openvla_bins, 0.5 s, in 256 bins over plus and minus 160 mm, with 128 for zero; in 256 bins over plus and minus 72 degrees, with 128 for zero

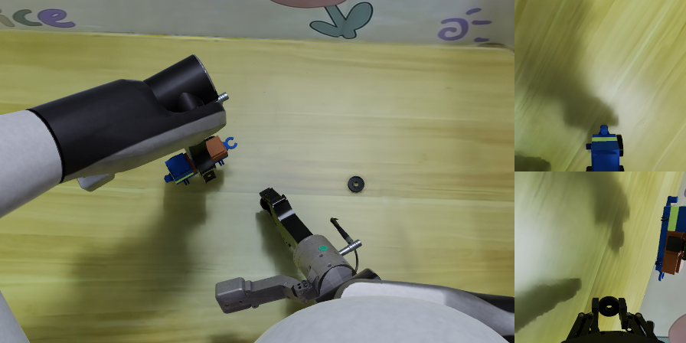R 21 50 1060, -40 -46 80, -31 -75 -58, 24. L -92 -21 1036, 0 28 96, -51 -83 24, 30. Camera 1087, 0 -29 -96

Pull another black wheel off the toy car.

193 113 140 81 154 120 67 128 128 128 128 128 128 93
